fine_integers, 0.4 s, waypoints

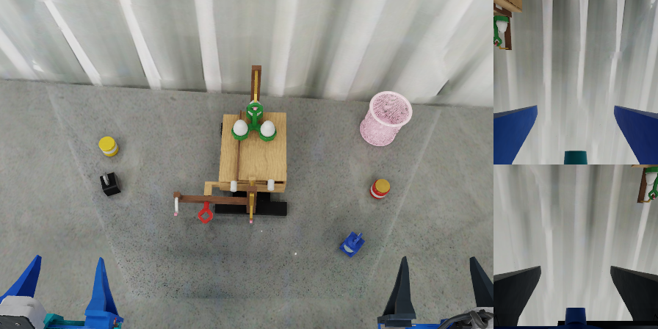R 243 -243 293, 100 0 1, 0 100 -4, 84. L 245 237 264, 100 -4 -6, 4 100 -5, 84. Camera 145 4 802, 42 0 -91, 1 -100 1
24301,-24327,29290,-273,15557,-311,8380,24461,23697,26428,-98,16362,-686,8380

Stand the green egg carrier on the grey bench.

25087,-24335,30854,-278,16419,-304,8380,27793,21372,27775,-109,18161,-735,7278
